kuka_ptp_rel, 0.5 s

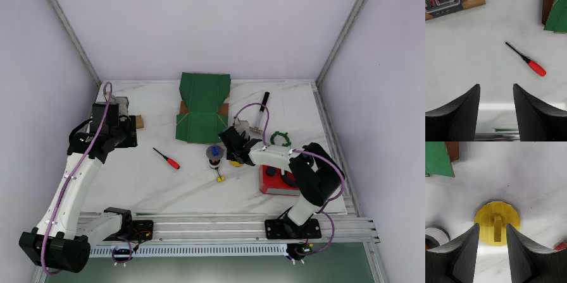R joints 41 94 50 -15 28 38, 304 -116 49, 64 -5 -77, -7 -100 1, 36. L joints -10 59 64 -51 -7 -7, 267 277 238, 70 0 -71, 0 -100 0, 44. Camera -184 -6 960, 51 -1 -86, -1 -100 0

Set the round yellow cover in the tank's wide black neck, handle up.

R: PTP_REL {A1 -0.23, A2 -0.24, A3 -0.30, A4 0.17, A5 -0.43, A6 -0.02}
R: GRIP(35.6)
L: GRIP(43.4)
